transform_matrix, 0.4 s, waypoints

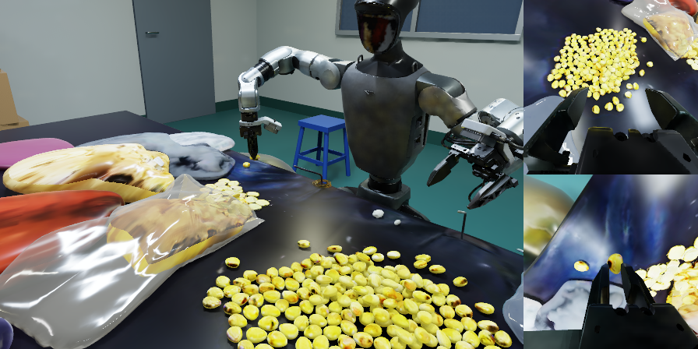R 172 -298 63, -3 10 -99, 67 74 5, 15. L 217 286 163, 75 -30 -59, -33 -94 5, 82. Camera 847 510 438, -61 -69 -38, -75 66 0
right matrix: -0.743 0.669 -0.030 0.172 0.664 0.742 0.098 -0.298 0.088 0.053 -0.995 0.063; gripper: 0.015
left matrix: 0.569 -0.330 0.753 0.217 -0.157 -0.942 -0.295 0.286 0.807 0.050 -0.588 0.163; gripper: 0.082

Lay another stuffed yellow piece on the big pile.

right matrix: -0.949 0.273 0.157 0.213 0.291 0.951 0.107 -0.191 -0.121 0.147 -0.982 0.098; gripper: 0.012
left matrix: 0.569 -0.331 0.753 0.217 -0.157 -0.942 -0.296 0.286 0.807 0.050 -0.588 0.164
